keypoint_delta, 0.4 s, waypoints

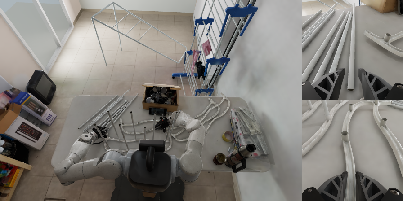R 58 1361 613, -76 64 -15, -20 0 98, 15. L -375 1329 598, 42 59 69, 86 0 -52, 22. Camera 1379, 1 83 56, 100 -1 0

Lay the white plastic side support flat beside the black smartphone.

R500507500497500515503501486 L500500500
